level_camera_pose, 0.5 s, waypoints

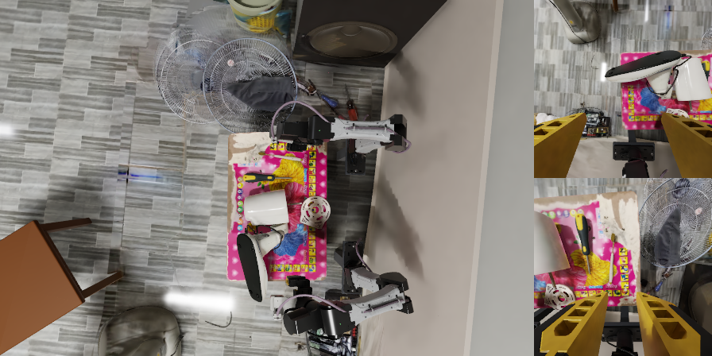R 86 1326 190, -27 96 1, 5 1 100, 34. L 70 1219 -338, -45 90 0, 2 1 100, 94. Camera 1529, 0 100 4, 100 0 0
R522831298473596501505501600034 L518805166455590500502501600094

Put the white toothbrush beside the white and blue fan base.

R517871287499600500514500599034
